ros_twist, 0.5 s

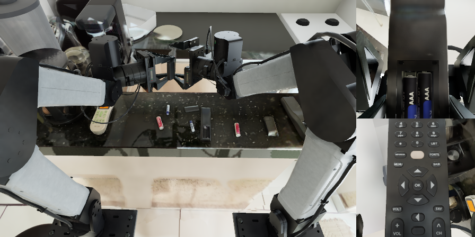R 433 39 191, 55 82 -17, -27 -1 -96, 94. L 385 48 203, 51 -85 -15, 29 0 96, 48. Camera -84 8 550, 62 3 -78, 3 -100 -1

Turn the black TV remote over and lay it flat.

right_twist: {linear: {x: 0.001, y: -0.002, z: 0.000}, angular: {x: 0.00, y: 0.00, z: 0.00}}
right_gripper: {position: 0.095}
left_twist: {linear: {x: 0.000, y: 0.000, z: 0.000}, angular: {x: 0.00, y: 0.00, z: 0.00}}
left_gripper: {position: 0.003}
